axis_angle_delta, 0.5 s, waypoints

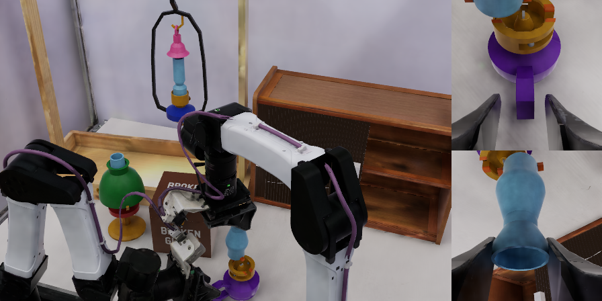R 213 -78 193, 8 3 -100, 70 71 8, 43. L 149 -40 57, 75 -63 -22, -65 -76 0, 37. Camera -545 -301 884, 79 26 -55, 31 -95 0

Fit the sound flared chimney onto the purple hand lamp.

right position: -0.8 -1.2 0.2; rotation: -0.70 0.70 -0.16 3.3; gripper: 2.2
left position: 0.0 0.0 0.0; rotation: -0.55 -0.33 0.77 0.1; gripper: 3.6
